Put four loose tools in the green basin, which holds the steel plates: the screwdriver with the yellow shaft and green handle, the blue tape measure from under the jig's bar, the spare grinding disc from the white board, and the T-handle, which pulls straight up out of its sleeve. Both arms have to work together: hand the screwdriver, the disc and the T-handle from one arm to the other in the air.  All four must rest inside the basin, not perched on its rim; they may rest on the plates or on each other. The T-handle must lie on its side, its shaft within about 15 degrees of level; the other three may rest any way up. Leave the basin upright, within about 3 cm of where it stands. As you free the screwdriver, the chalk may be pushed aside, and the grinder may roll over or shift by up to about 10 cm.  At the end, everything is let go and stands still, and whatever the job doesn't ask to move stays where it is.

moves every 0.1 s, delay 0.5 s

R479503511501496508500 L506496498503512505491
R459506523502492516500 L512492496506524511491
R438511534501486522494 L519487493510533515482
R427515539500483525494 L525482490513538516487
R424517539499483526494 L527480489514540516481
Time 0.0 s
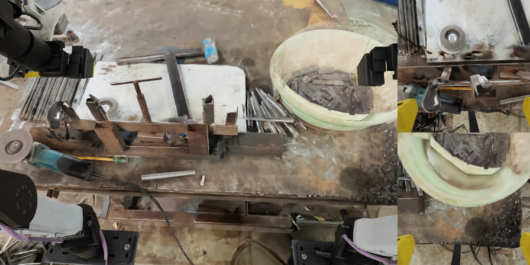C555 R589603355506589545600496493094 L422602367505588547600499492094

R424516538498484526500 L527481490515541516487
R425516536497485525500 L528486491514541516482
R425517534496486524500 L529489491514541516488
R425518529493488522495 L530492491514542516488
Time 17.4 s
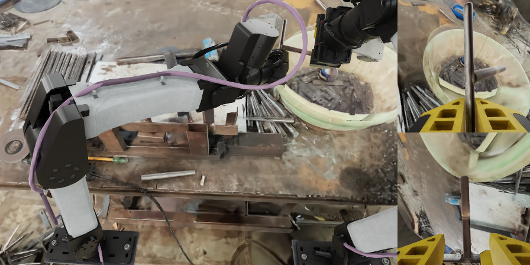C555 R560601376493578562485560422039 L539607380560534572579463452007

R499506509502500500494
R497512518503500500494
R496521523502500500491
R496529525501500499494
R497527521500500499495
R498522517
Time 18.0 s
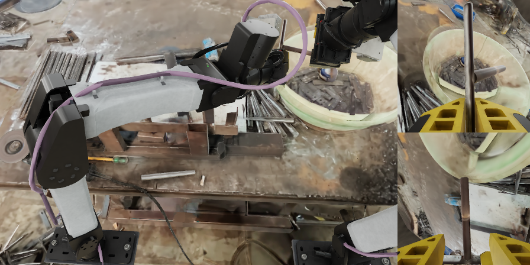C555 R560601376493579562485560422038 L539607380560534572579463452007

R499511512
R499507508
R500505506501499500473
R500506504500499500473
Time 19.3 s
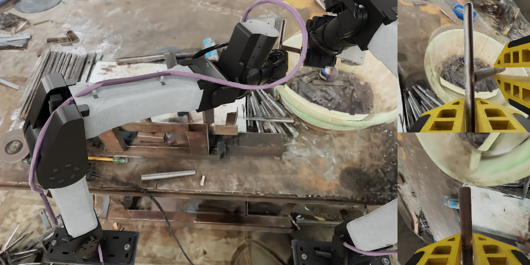C555 R558610383492578562485561422009 L538607380559535573580463453007

R502501501 L502496499
R502500501 L502496498
R502501501 L502496498
R503500501 L501497498501501499537
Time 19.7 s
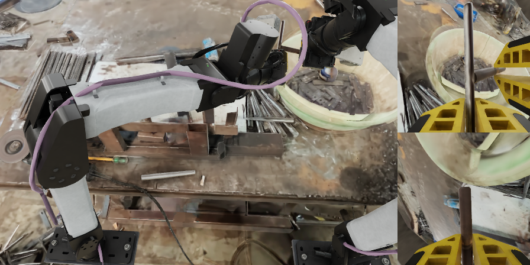C555 R558611384492578562485561422009 L538608381559535573580463453007

R502501500 L500498498501500500537
R501500499 L493498483500505503526
R497492497502499504491 L483502470499509508500
R509495500498482495491 L462508473498516515510
R521504504492465486491 L448517482498521522510
R541512514488458479491 L432530504497524530520
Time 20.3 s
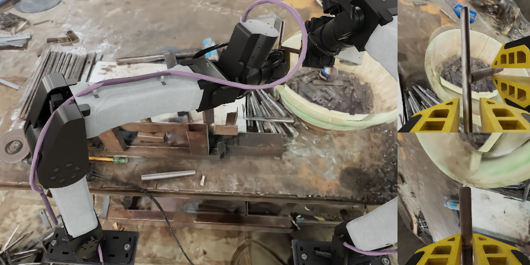C555 R559612385495579562487561422009 L539607380560534572579462452030

R549520520485455476491 L419543524496524535515
R551529521484455476491 L415551528495525538522
R550531519484455477491 L417547523494527537515
R549535518485457478491 L420542516494528534520
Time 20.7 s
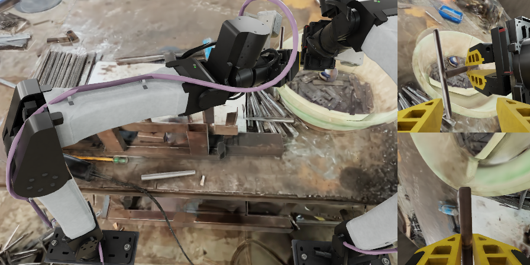C555 R562614386496580559495559419009 L536599373570531565572463441050

R549538519486459479491 L422546515493527533513
R549546517486461480491 L421558510491525532507
R550551517487464481491 L421562506490523531500
R549554517488468482491 L419562500490521528500
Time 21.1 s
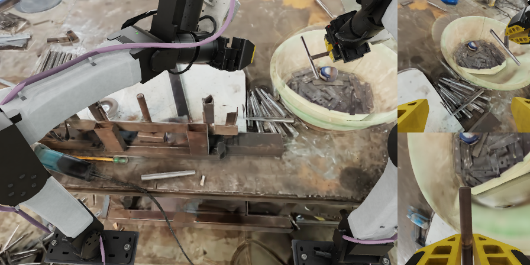C555 R582621396499589546537544418009 L512600385570546555568482429077

R548553520490472484491 L419559496491520526500
R538550521494479488491 L418558494491519525500
R529547519496485492491 L419556493491519524500
R517546513496490497491 L419555494491518522500
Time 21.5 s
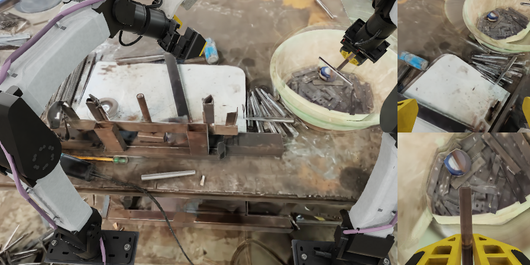C555 R600635405505594534571521433009 L488602397565561545555503417094

R509546511497494500491 L418554493491518522500
R503537508497497502491 L417554493490517522500
R501528505498499502491 L417553493490516522500
R500515501 L421554491488515521500
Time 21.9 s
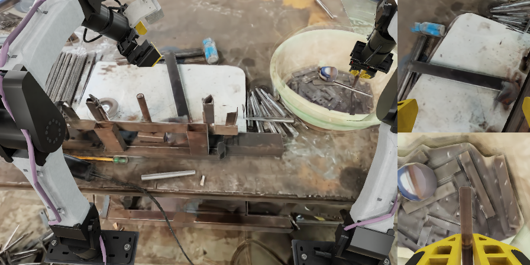C555 R615655411513596525587501451009 L464613403554575539541517411094

R499507500 L424555488487514519500
R498504498499500503525 L437560482483513517500
R497504497498500503525 L448565477480512515500
R497505496498500503519 L463571470476511512500
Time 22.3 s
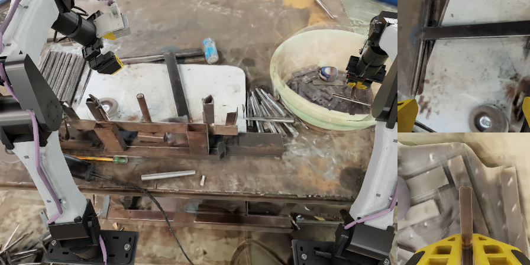C555 R618669414514597522590497457009 L439622409542583536525528407094

R497505495498501504500 L472574467474511510500
R496505495498501504500 L480575464472510508500
R496504495498501503500 L485576461471508506500
R496504496498500503500 L489566460473506504500
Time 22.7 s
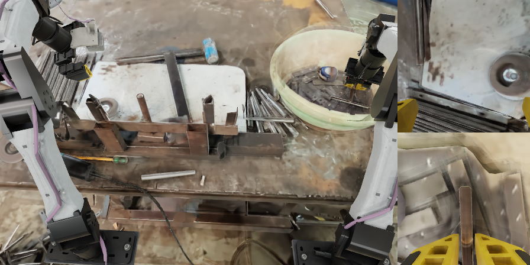C555 R619671415515596523590496458023 L417634413529590534510532406094

R496504497498500502500 L492553461476504502500
R497503498 L495536464480502501500
R498502499 L497527467482501500500
L499524466482500499500
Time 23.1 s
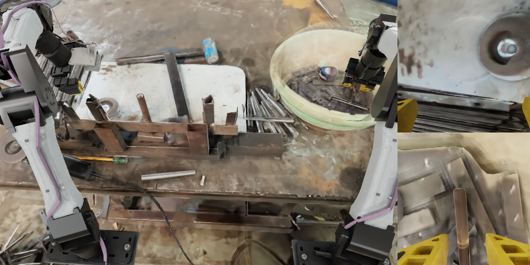C555 R619671415514596523590496457032 L409651412521595521497523403094

L499523466482500498500
L499523465482500498500
L500523466482500498500
L501521467483500497500
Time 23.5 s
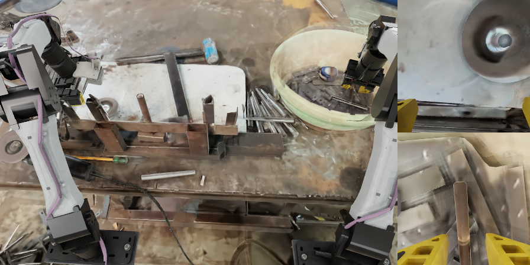C555 R618672414513597521591497458032 L407661411518598513492515401094

L501514472486499497500
L501505479490499498500
L502499486494500499500
L503497491496500499500
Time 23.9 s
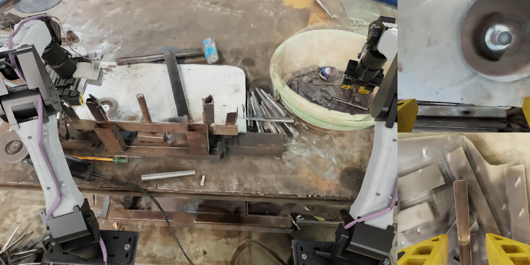C555 R618672414512597520590498457032 L407662410517598512491513401094

L503498495
L502498498
L502498500
L501498502
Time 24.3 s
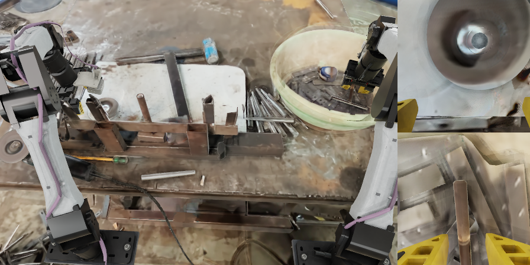C555 R618672414512597520590498457032 L407667404518598501492502400094

L501498502
L500498502
L500498502
L500498502
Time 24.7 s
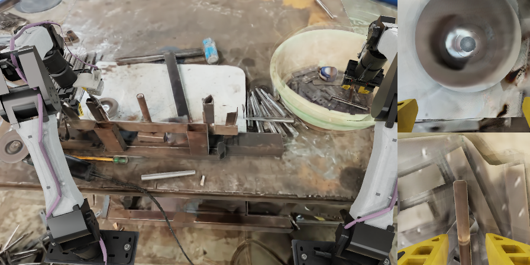C555 R618672414512597520590498457032 L407667402519598497492499400094

L500498502
L500498502
L500498502
L500498502
L500498502
L500498502
L503507503
L507515504503499500500
L509519502
L512519500
L512509504503499500500
L512503506504500500500
L509500504
L507500502
L506499501
